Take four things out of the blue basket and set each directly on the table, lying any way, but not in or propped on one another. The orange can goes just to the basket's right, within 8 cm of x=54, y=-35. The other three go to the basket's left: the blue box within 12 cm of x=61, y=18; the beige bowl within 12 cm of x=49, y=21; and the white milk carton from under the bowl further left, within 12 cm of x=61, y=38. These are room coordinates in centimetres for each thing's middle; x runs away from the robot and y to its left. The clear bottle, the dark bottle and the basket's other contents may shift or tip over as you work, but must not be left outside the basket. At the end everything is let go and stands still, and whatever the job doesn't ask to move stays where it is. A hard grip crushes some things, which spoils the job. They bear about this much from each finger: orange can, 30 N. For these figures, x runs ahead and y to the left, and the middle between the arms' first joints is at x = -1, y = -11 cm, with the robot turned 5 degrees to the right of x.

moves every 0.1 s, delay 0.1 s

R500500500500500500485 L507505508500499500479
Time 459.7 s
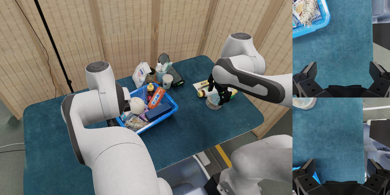C551 R584685398499600497531498405085e622598288 L466684357501600499531499405085e503599246

R500500500500500500485 L514509517500498500479
R493504508498498503488 L521514525500497500482
R486508516497496505500 L521514527500497500491
R485509519496496505500 L517510522500497500500
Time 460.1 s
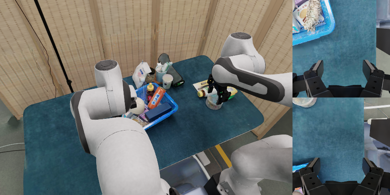C551 R582686399496600496533497406070e621597291 L472688364500600499533499406064e502596251

R483510521496496506500 L517510521500497500500
R480509522496495508500 L518511522500497500500
R478512526495494508500 L520513524500497500500
R478513527495494507500 L519513524500497500500
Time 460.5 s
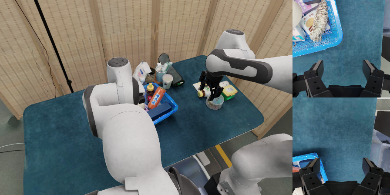C551 R574691408487599489540495409070e618592306 L479693373500600499537499407064e500593261

R477511526495494508500 L518511523501497500500
R478511525495494508500 L519512523500497500500
R478512526495494508500 L520512523500497500500
R478512526495494508500 L519512524500497499500
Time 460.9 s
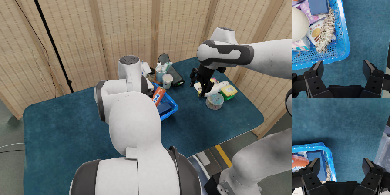C551 R565696419478596481549494413070e612591324 L487698382500600499541499409064e498591272

R478511525494494508500 L519512524500497499500
R479511525494494508500 L519513523500497500500
R478511527495494508500 L520513524500497500500
R478512526495494508500 L518512523500497501500
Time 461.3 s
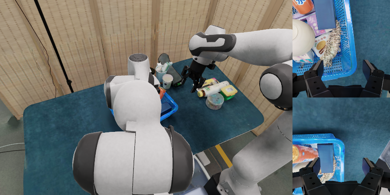C551 R555701429469591471557493418070e604593342 L495703392501600499545499411064e497590284

R478511526495494508500 L517511524500497501500
R479511526495494509500 L518512524500497500500
R479511526495494508500 L519513523500497500500
R479512526494494508500 L516512522500497500500
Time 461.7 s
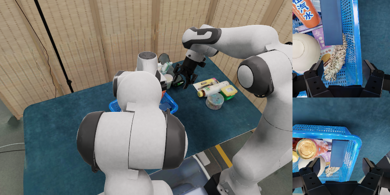C551 R546706439462584462565495424070e596601358 L503708401501600499549499413064e495592295

R478511526495494508500 L515510520501497501500
R482509522496496507500 L512508516
R487507517496496505500 L510507513500499500500
R489504514497496504500 L509506512500498500500
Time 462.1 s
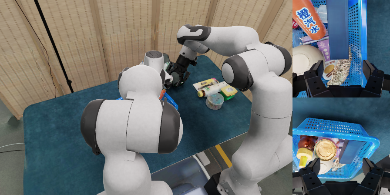C551 R538711448457577453571497429070e592611372 L509712408500600500551500414064e494594304

R490505514497497504500 L507505511
R494504508498499502500 L505504506
R496503505499499502500 L504503505
R495501505499499502500 L503503506
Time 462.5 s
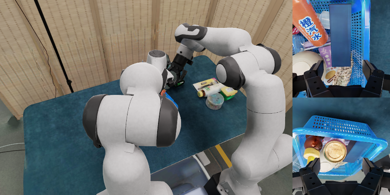C551 R534713452455574449573498432070e590618379 L512714412500600500553500415064e494595308

R494503506498498502500 L504504507500499500500
R495505507498498502500 L504504506
R496503506 L503503505
R496501506499499502500 L504502505
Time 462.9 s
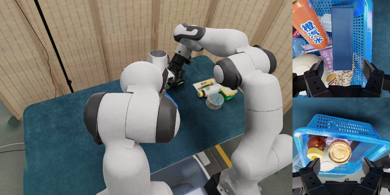C551 R532714455454572447575499434070e590621382 L513715414500600500553500415064e493596311

R496501505 L504503505500499500500
R497503504 L502502504
R499502501 L500502502
hold
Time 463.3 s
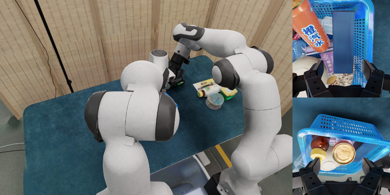C551 R531714456454571446576500434070e590624384 L515715415500600500554500416064e493597312

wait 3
R497507494 L500507500
R493514488500499500500 L500514500
R491518485 L500526500
R491516487 L499532500501501499500
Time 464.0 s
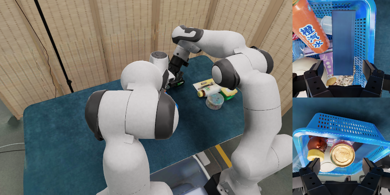C551 R529718453454570445576499435070e589623383 L514720415500600500554500416064e493598314

R494510491 L499527500
R496509493 L499521500
R495509494 L500516501
R495509494 L501516501
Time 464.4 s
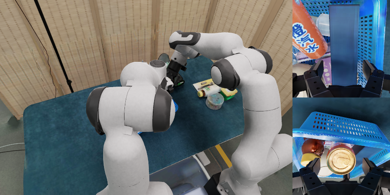C551 R526722449454570446576499435070e588622382 L514730415501600500553500415064e492600320

R497505496 L500511500
R498503497 L499507500
R498503498 L500507500
R497505497 L501509500
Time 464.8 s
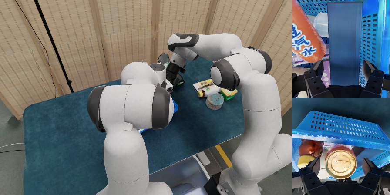C551 R525724447454570446576499435070e587622382 L514735415501600500553500415064e492602323

R497505497 L500509501
R498503499 L499504501
R498503499 L500504501
R498504498 L501505501
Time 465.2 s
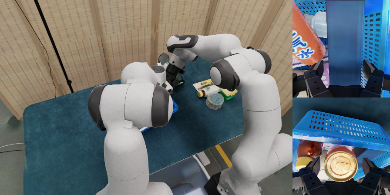C551 R524726446454570446576499435070e587622381 L514738415501600500553500415064e491603325

R497506497 L500508501
R498504498 L499505501
hold
hold
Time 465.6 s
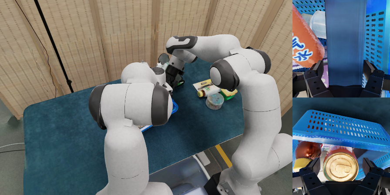C551 R523727445454571446576499435070e586622381 L514740415501600500553500415064e491604326

hold
hold
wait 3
R500500500500499500483 L500500499500500500461
R500500500500499500483 L500500499500500500461
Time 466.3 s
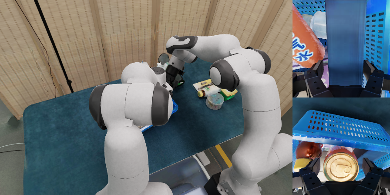C551 R523727445454571446576500435068e586622381 L514740415501600501553500415062e491604326

R500500500500500500487 L500500500500500500464
L500500501500500500473
L500501501500500500481
L501501501500500499481
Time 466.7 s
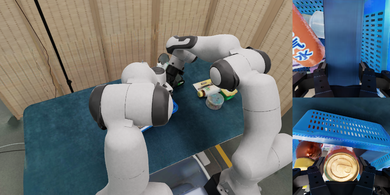C551 R523727445454571446576500435054e586622381 L514740415501600501553500415044e492604325

R501496501501500499500 L500498500500500499481
R502491503503500497500 L499494499
R504485503505500495500 L496483497
R504482502505499494500 L495474496
R505480503506499494500 L493465494
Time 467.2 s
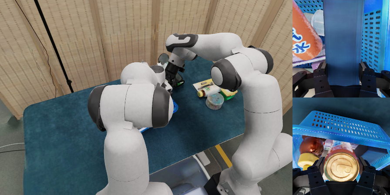C551 R524723447457575450576500435054e586619378 L513735414501600501553500415044e492602322

R505479505507500493500 L492463493
R506475505508501492500 L482461493
R506473504509500492500 L473461494
R507475505508500493500 L467476496499501500490
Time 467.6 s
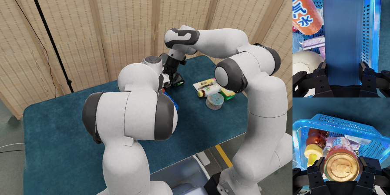C551 R526712449465584459576500435054e587613372 L507719412501600501553500415044e492596311

R507479504506500494500 L467490498
R507482504506500494500 L470498500
R508483504506500494500 L467497502
R509483502507500494500 L467497502
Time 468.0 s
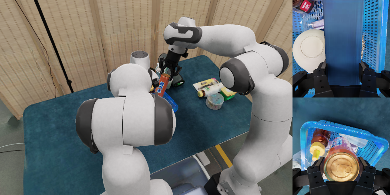C551 R529703451472591468576500435054e588607366 L492714411500600500553500415044e490595307

R510484502506500494500 L467500501
R511487501506500493500 L467500502
R511489501507500493500 L467500503
R512491501507500494500 L467500503
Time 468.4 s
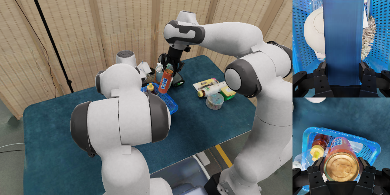C551 R533697453481595477576500435054e589603360 L477714411500600500553500415044e488595307

R513493499507500494500 L467501503
R515496499507500494500 L466500503
R514497498507500494500 L466500503
R513500497506500494500 L467500503
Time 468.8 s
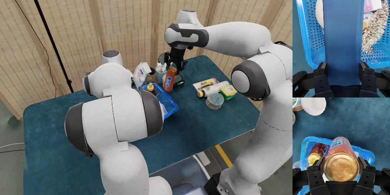C551 R538694453488598487576500436054e592600355 L462714411500600500553500415044e484596308

R512501499506500494500 L467501503500500500490
R511503499507500494500 L466501503
R512507499506500495500 L465500502
R512511497504501496500 L466500503
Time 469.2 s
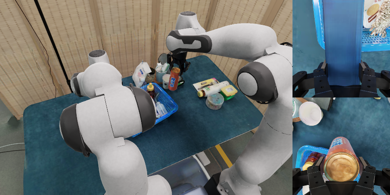C551 R543695452496600496577500436054e594598351 L448714411500600500553500415044e480597311

R512514498504501496500 L466500503
R509517499503500498500 L466502503
R507519498 L465503503
R507522500 L466503503
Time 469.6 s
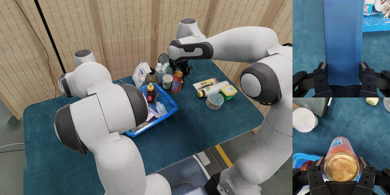C551 R548701451500600500576500435054e594597349 L433714412500600500553500415044e476599314

R505523501 L469511503
R502523501 L472518503
R501521501 L473522503
R501518501 L480526504
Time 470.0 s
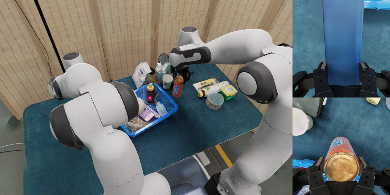C551 R550711451500600500576500435054e593598351 L420719412500600499553500415044e470603318

R500517501 L488530503
R500516501 L493534503
R499515501 L495535503
R500514501 L496533502
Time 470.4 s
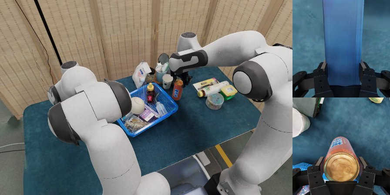C551 R550718451500600500576500435054e592599354 L415733412500600499553499415044e465609324

R499511501 L499528503
R499510501 L500524503
R499508501 L500519502
R499508501 L500516502
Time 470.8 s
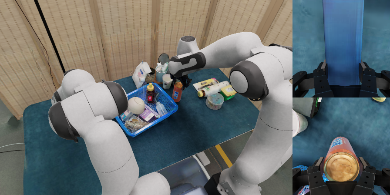C551 R550723451500600500576500435054e590601356 L414744412500600500553499415044e462613329

R499505501 L499510502
R499504501 L499508502
R499504501 L499508501
R499505501 L499510501
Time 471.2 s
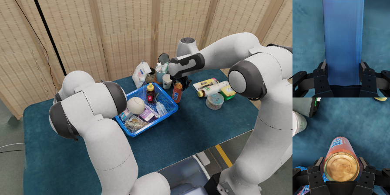C551 R550725451500600500576500435054e590601357 L414748412500600500553499415044e461615331

R499505501 L499509502
R499503501 L499504502
R499503501 L499504502
R499504501 L499506501
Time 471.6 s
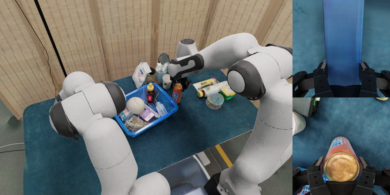C551 R550726451500600500576500435054e589602357 L414751412500600500553499415044e460617332

R499505501 L499509501
R499503501 L500506502
L500503502
L500503502
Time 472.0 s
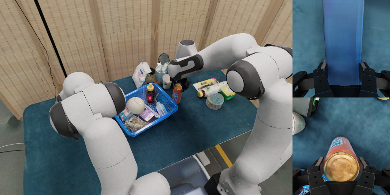C551 R550728451500600500576500435054e589602358 L414753412500600500553500415044e460618332

L499503502
L499503502
L500503501
L500503501
L500503501
L500503501
R500500500500500500522 L500503501500500500514
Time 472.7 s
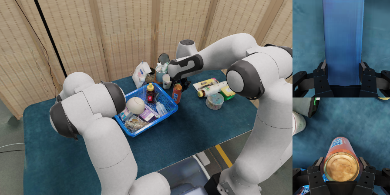C551 R550728451500600500576500435054e589602358 L414753412500600500553500415044e460618333

R500500500500500500522 L500503501500500500513
R500500500500500500519 L500502501500500500513
R500500500500500500509 L500502500500500500506
R500494500 L499496500
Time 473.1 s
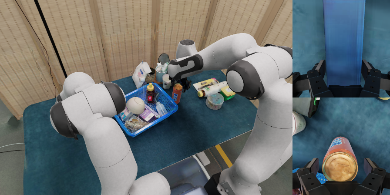C551 R550728451500600500576500435075e589602358 L414753412500600500553500415057e460618333

R500488500 L499491500
R501470499 L500474500500500501500
R503457498 L501460499
R513450494 L501449498498499504500
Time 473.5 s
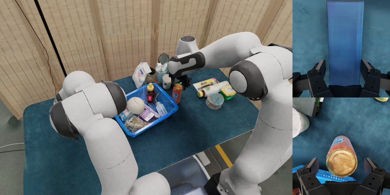C551 R550720451499600500576501435075e591600355 L414746413499600500553500415057e462615330

R522454490 L501448497497499505500
R529469488 L511460500497500506500
R528480487 L519471502498500506500
R525488488 L521479502498499506500
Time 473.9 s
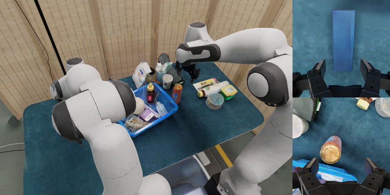C551 R558703448499600500576501435075e599595345 L416727414492600497553502415057e469606324

R520490491 L525485503498499505500
R517490492 L529489504498500504500
R517492492 L534494505498500504500
R515493493 L534496505499499504500
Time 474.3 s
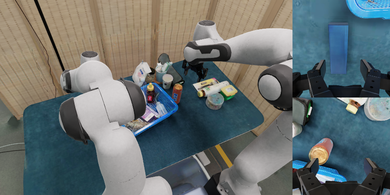C551 R566699445499600500576500435075e604593340 L428721416485599494553504415057e476603321

R512493494 L531497505499499504500
R510494494 L532499505499500503500
R509496495 L533500505498500503500
R509496496 L533498506498500504500
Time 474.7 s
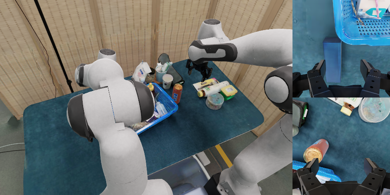C551 R571696443499600500576500435075e606592336 L443720419480598493553505416057e481602322

R508496496 L532498506498499504500
R505498497 L533498507499499504500
R502499498 L532500507499500504500
L533500507499500504500
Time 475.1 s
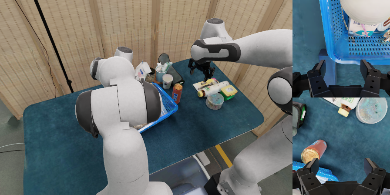C551 R573695442499600500576501435075e608591335 L457719422474596491553506416057e485603323

L533500507498499504500
L532499507498499504500
L532499507498500504500
L532499507499500504500
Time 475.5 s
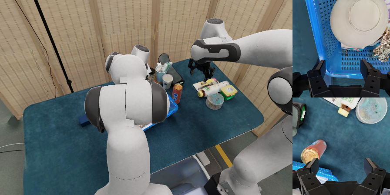C551 R573695442500600500576500435075e608591335 L472719425469594489553508416057e490604326

L531500507499499504500
L526500506499500503500
L521500505498500503500
L516499504
